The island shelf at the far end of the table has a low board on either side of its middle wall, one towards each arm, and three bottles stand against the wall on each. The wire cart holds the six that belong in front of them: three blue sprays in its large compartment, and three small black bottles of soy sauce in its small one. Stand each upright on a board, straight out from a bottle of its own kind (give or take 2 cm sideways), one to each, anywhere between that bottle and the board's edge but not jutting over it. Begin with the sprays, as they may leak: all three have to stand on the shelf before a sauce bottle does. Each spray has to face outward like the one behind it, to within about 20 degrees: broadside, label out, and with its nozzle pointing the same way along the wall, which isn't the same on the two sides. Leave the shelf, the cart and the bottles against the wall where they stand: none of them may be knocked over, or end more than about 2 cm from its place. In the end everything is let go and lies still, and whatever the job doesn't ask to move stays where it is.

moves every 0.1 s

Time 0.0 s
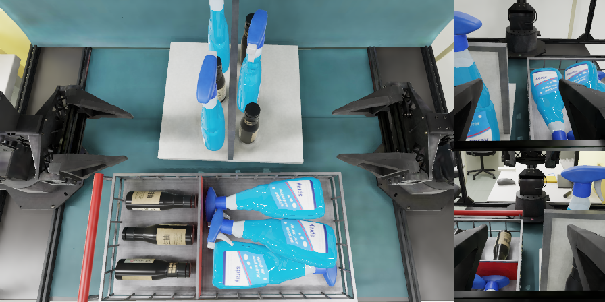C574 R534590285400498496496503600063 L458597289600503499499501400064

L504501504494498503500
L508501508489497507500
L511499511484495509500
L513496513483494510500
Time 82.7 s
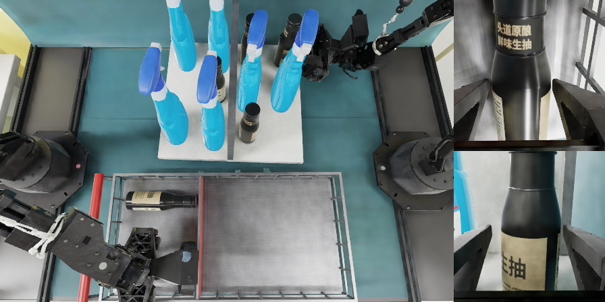C574 R529637362403475499498502600057 L455660231499599484496484401046

L500499499500501500460
L500500500500500500461
L500500501500500500461
L500500501500500501461
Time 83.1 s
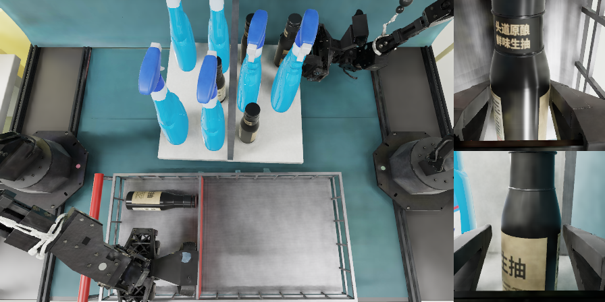C574 R529637362403475499498502600057 L455660231499599484496484401040

hold
hold
L501499500
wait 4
R510498500 L501489501
R519496500 L501478502
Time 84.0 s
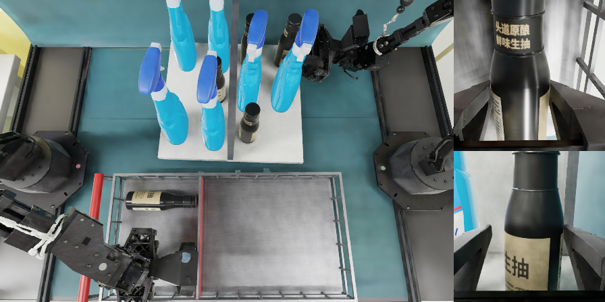C574 R530637361403475498497502600057 L454660231496599485495485401040

R529499501 L502465502
R532502504 L506456501498499496490
R528505502 L507458500498499496490
R519505500 L507468501498499496490
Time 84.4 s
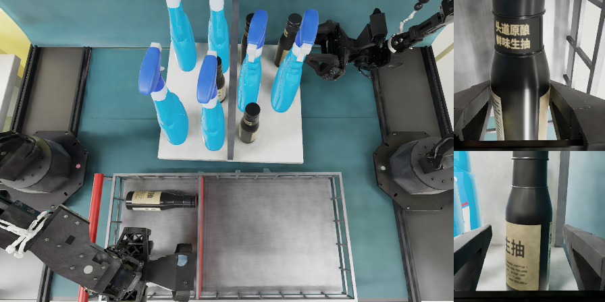C574 R539636362403475498498501600057 L453650232495599485495485401040

R510504499 L505473500498499497490
R504504499 L506475500498498497490
R502504500 L506475500498498497490
R501504500 L506477500498499496490
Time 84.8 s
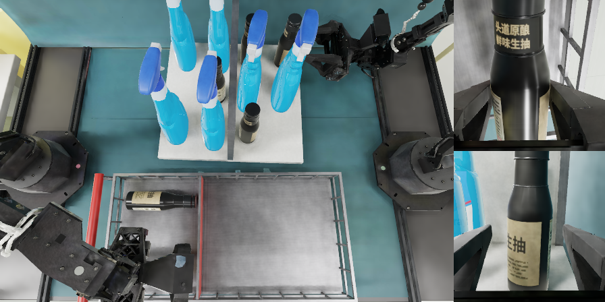C574 R541636362403475498498501600057 L453645232495599485495485401040

R501504500 L506478500498499496490
R501505500 L506479500498499496490
R501504500 L506480500498499496490
R502504501 L506480500498498496490
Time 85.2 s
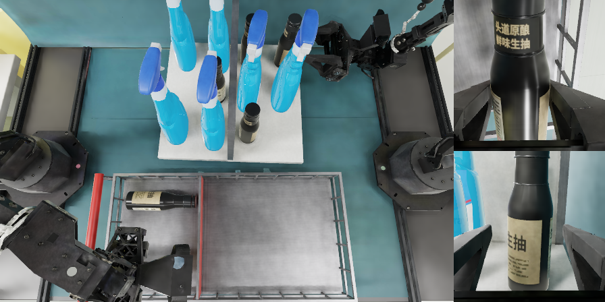C574 R541637362403475498498501600057 L453642232495599485494485401040

R501502500 L506482500498498497490
L506485500498499497490
L505487500498499497490
L505488499498499496490
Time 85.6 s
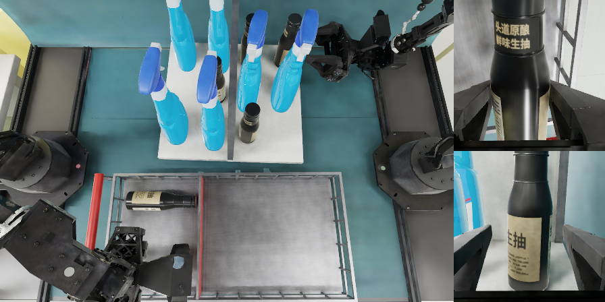C574 R541637362403475499498501600057 L454641232495599485495485401040

L506488499498498496490
L506489499498499496490
L505491499499499497490
L503495500
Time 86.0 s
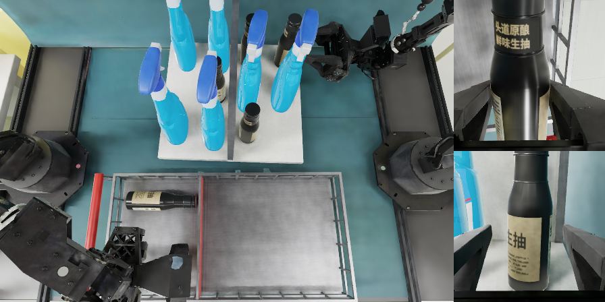C574 R541637362403475499498501600057 L455638232498599484495484401040

L502497500
hold
hold
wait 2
R500485500501501500500 L500495504501500497490
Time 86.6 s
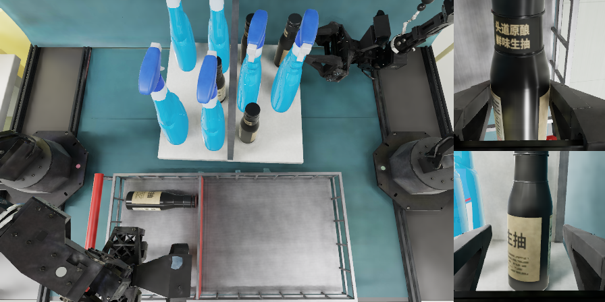C574 R541637362403475499499502600057 L455638232499599484496484401040

R500471500501502499500 L500489507501500495490
R499462500502503498500 L500488508502500494490
R498459499502503498500 L499493511504500492490
R498456499502503498500 L499498515505500490490
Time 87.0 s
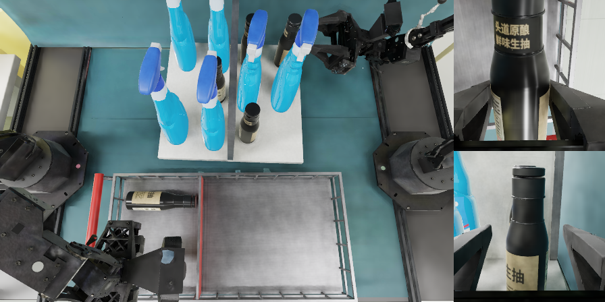C574 R541626362403477503502501600057 L457633235509599486496487401040

R498455499502504498500 L497500516506501489490
R498466498502503499500 L497502511504502492490
R497466497502503499500 L497503512504502491490
R496463496501503498500 L498504515505501489490
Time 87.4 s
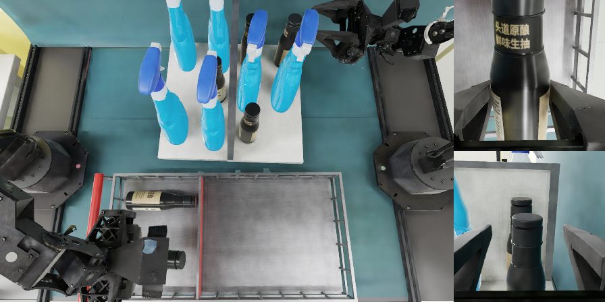C574 R541614362402479507507500600057 L457631241522597491495492400040

R496456497502504498500 L498503517506501488490
R496466497502503499500 L498503512505502491490
R495466497502503499500 L498504513505502491490
R494462496501504499500 L499505516506502490490
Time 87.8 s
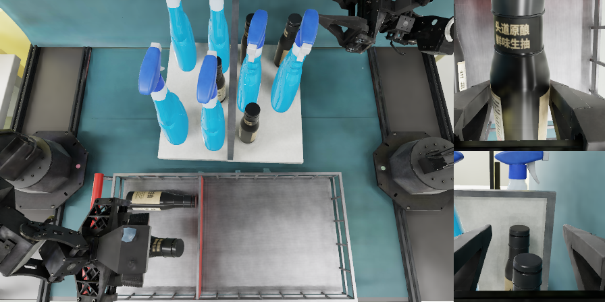C574 R540603361402481511511499599057 L458630246535594495495497400040

R493456494502505498500 L500504518507502488490
R495467496501504499500 L500505513506502491490
R494468494501504499500 L499505513505503491490
R491464492501505498500 L499505517506503490490
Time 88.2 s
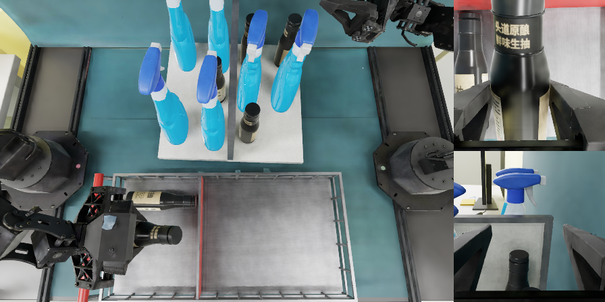C574 R538593360403483515515498599057 L458629251546589499495502400040

R489458490502506498500 L500504520506503488490
R491466493502504499500 L500505514505503492490
R487470489502505498500 L500505515506503491490
R482470484502506497500 L501505520506502489490
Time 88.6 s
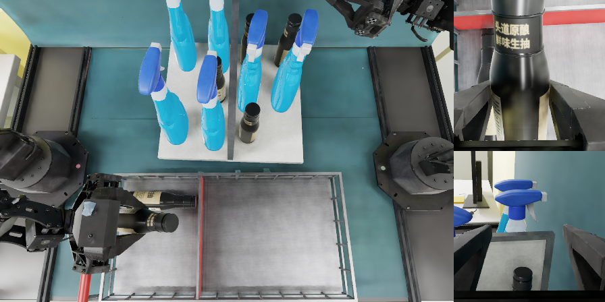C574 R535584356403488521522497598057 L459627257558582502494506400040

R476467477503506496500 L502504524506502488490
R482474483502504498500 L501506517506503492490
R482479483501504497500 L501505520506503492490
R479481480501505496500 L501503522506503490490
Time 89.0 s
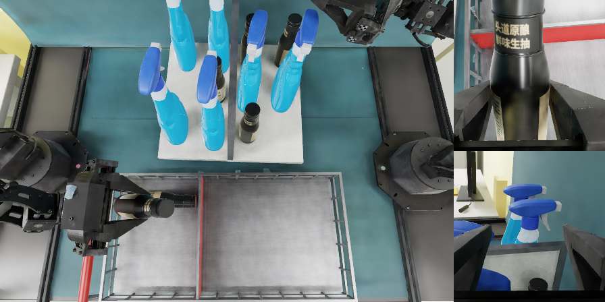C574 R529579349404494526527494596057 L459626264569572503494511401040

R473480471501504495500 L502503527506503488490
R480483479501502497500 L501505519505502492490
R482485481501502496500 L500505521505503492490
R481487479502503494500 L499503525505505490490
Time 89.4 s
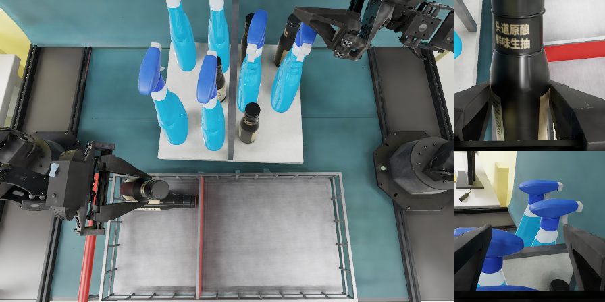C574 R521579339405503530530491595057 L460623273580559504494514401040

R475488468502502492500 L500501532505504489490
R481487477501501496500 L500504522505503494490
R483490479501502495500 L497507519504503495490
R481492478501503493500 L496507519502505494490
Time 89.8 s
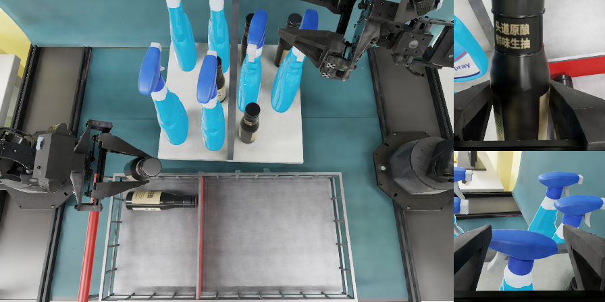C574 R514580331406513532531487594057 L460620281588548502493517402040

R475495467500501491500 L495506526501504493490
R480494474500500493500 L497508520501503496490
R481498476500501493500 L496511516501503497490
R480501475500502492500 L495512513500504497490
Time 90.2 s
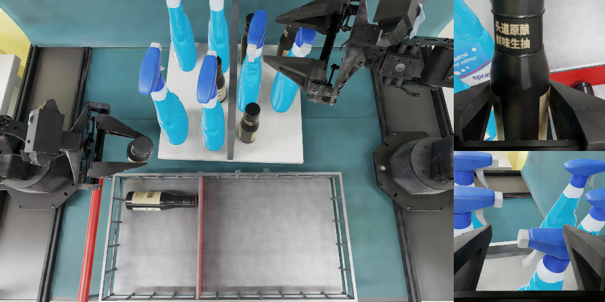C574 R508584321409525533530484594057 L459619289592538500492519402040

R476502467500501490500 L494513518500503496490
R481499474500500493500 L496513513
R482499476500500493500 L495512513500502499490
R481503475500501492500 L494511513500503498490
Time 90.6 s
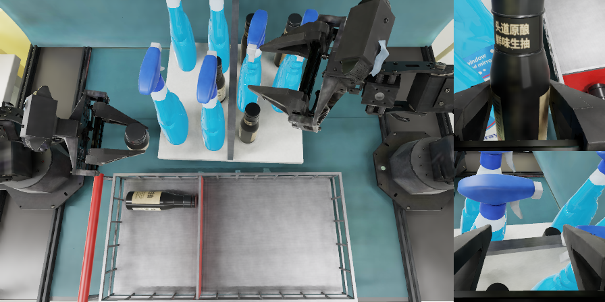C574 R503589311413537533528481594057 L457619295595531499492521403040

R478505467499501491500 L493510519499502497490
R482502473500500493500 L494512514
R482502474499500493500 L494512513497502500490
R480503475499500492500 L492511515497503500490
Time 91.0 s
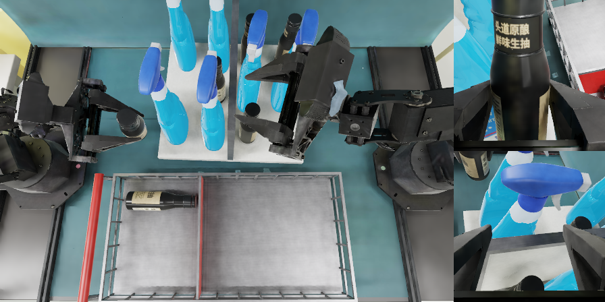C574 R498595303418546533526479594057 L455618301597526498492523403040

R477506468498500490500 L490511521497502500490
R482501475499500493500 L492511516497501501490
R480502477499500494500 L494508519496502499490
R476505476498500492500 L496504525495503498490
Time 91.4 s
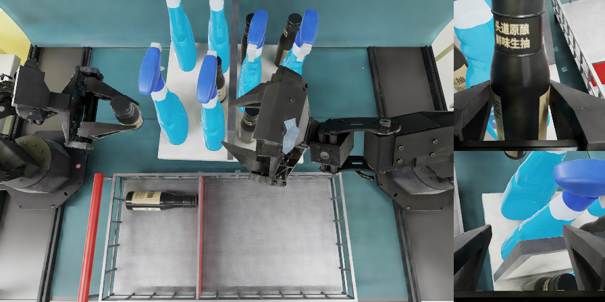C574 R492602293426559531523478595057 L452619309597524496490523403040

R473509473497500490500 L495501536493502497490
R479503478498499494500 L497501528494501497490
R478504479498499494500 L503503527494502496490
R475507479498499493500 L510506530493504495490
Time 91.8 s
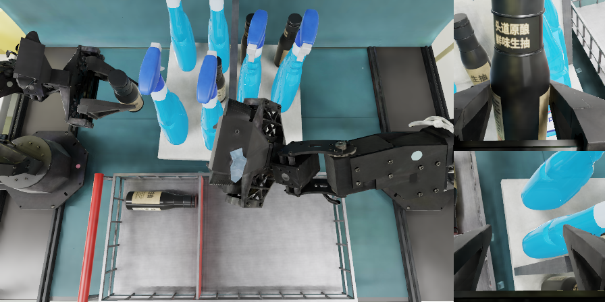C574 R486610286434569529519478596057 L451619319598520493488521403040

R472511475497499491500 L513507538492504495490
R478504480498499494500 L510505530492501495490
R478504482498499495500 L514509526492502495490
R475507481497499494500 L521514525492503494490
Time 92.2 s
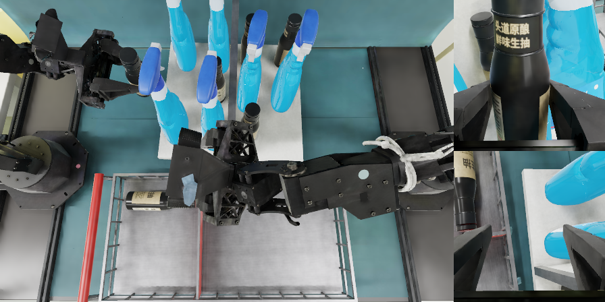C574 R479618279443578526515478596057 L455621331598515489486516402040

R472512478497499492500 L525517528492504493490
R479505483498499495500 L520513519493503494490
R479507484497499495500 L521518512494503495490
R477509482496499494500 L524524508493504495490
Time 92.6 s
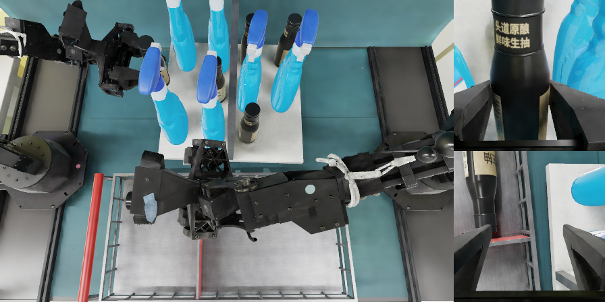C574 R473628273453585523511480597057 L463626338598509485484512402040

R474514481496499493500 L527528507493505494490
R480506486497499496500 L520523503494504496490
R481507488498499496500 L513521500495502497490
R479510488497498496500 L509523498496501498490
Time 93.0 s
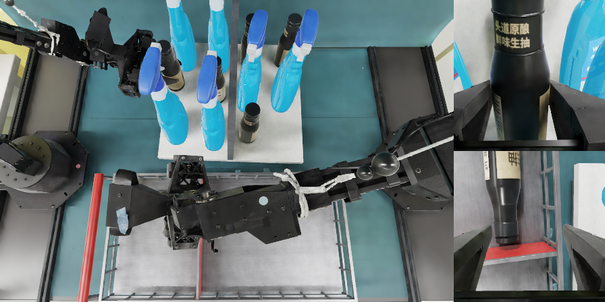C574 R467638268463591519507482598057 L469633341598504481481509402040

R478515488497499495500 L508524498496501498490
R481507490497499498500 L507519496496501499490
R485503496 L504515495497501499490
R487499499499500502500 L503512495
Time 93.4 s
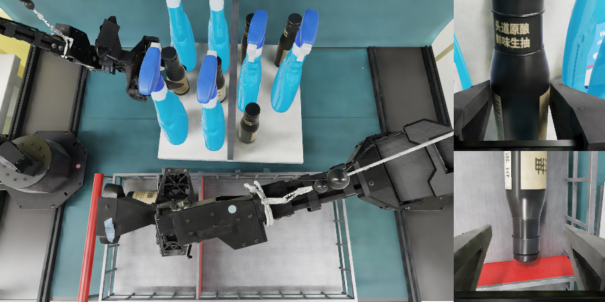C574 R463648264469594516504484599057 L470639341598504480480509402040

R487498502 L502510496
R488496503499500503500 L502510494497500499490
R489493504499500504500 L501508494497500499490
R490490503499500504500 L501508494497500500490
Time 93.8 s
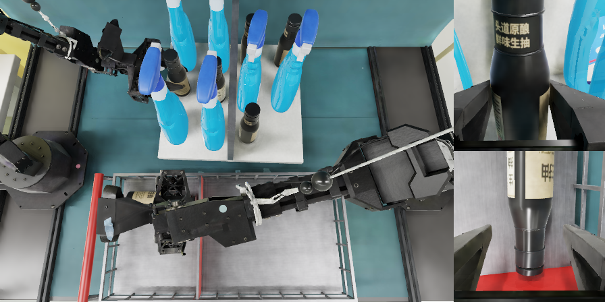C574 R462653264471594515504485599057 L471641341598503480480509402040

R490489503499501504500 L501508494497501500490
R490489502499501504500 L501508493497501500490
R490489502500500504500 L501508494
R491487503500500504500 L501507495
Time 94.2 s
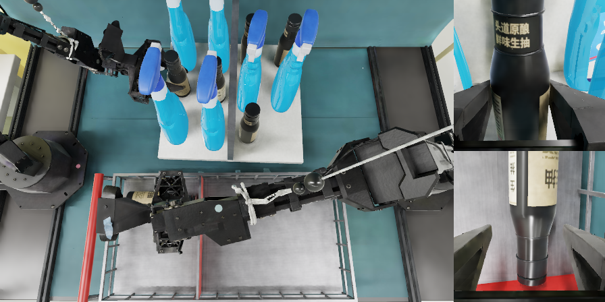C574 R460656264471595515503485599057 L471642341598504480480508402040

R492485503500501504500 L501506494
R493483502500501504500 L501505493
R494481503500501504500 L501504494
R494481502500501504500 L501504493
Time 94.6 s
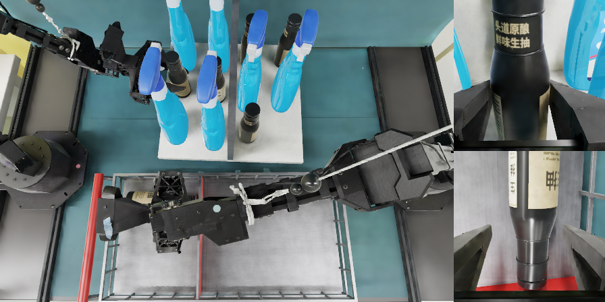C574 R460656264472595515503485599057 L471642341598503480480508402040

R493480502500500505500 L500503494
R493481502500500505500 L500503496
R495484502500500504500 L499503497
R497486502500500503500 L499503497
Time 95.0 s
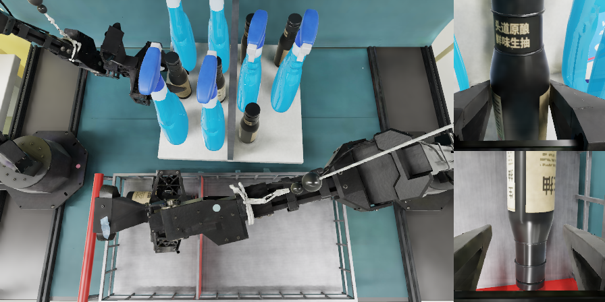C574 R459655265470594515504485599057 L471642341598502480480507402040

R498488501 L500502498
R498489500 L500502497
R499491500 L499502498
R500495500 L500502498
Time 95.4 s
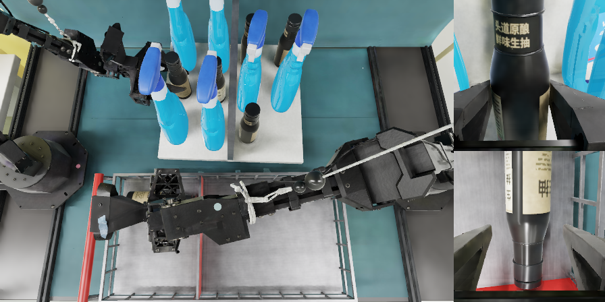C574 R458652265468594515504486599057 L471642341598502481480507402040

L500502498
L500502498
R501502500 L500502498
R501502500 L500502498
R501502500 L500502499
R501502499
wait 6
R496511502 L500501499500500500519
R493519505 L500501499500500500519
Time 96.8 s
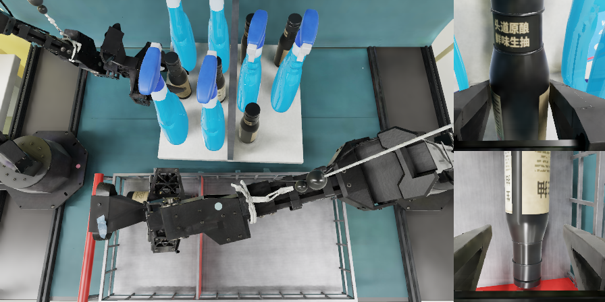C574 R458652265468593515504486599057 L471643340598503480480506402049

R490527505 L500500499500500500516
R490530506 L500496504
R490525504 L500496505
R491521503 L499497504
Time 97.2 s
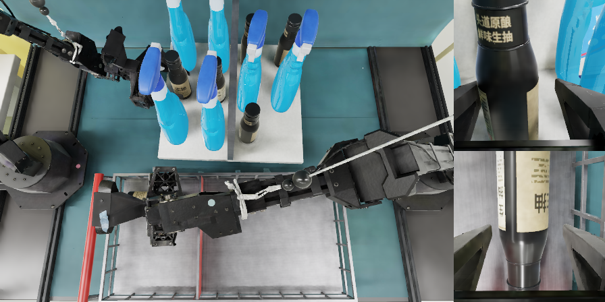C574 R456658267468593515504485599057 L471644339598503479479506402058

R493519501 L500496505
R494516501 L500496504
R494515501 L499497503
R494514501 L500498502
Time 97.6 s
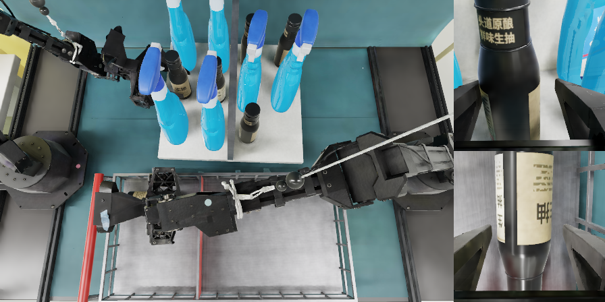C574 R454662268468593515504485599057 L471643339598503480479506402058

R495515502 L500498502
R495515501 L500498502
R496512500 L500498501
R497509500
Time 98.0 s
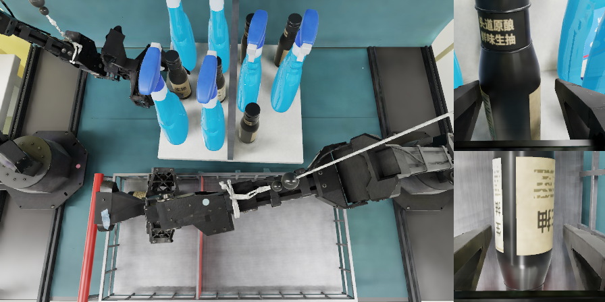C574 R453664268468593515504485599057 L471643339598503480480506402058

R498507500
R498506499
R498507500
R499506500
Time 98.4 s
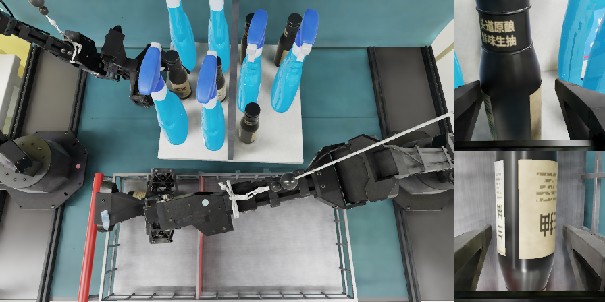C574 R453665268468593515504486599057 L471643339598502480480507402058

R500505501
hold
hold
hold
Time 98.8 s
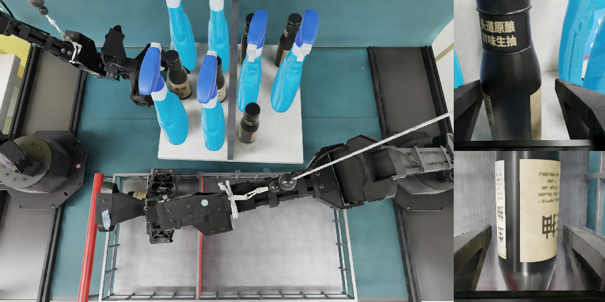C574 R453666268468594515504486599057 L471643340598502480480507402058

hold
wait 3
R500500501500500500460
R500500500500500501460
R501501500500500500460
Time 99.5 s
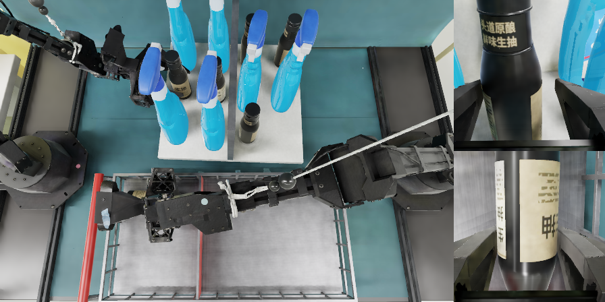C574 R452666268468593515504485599041 L471643340598502480480507402058

R501500499500500500460
R501500499500500500460
R501500499500500500460
R502500498
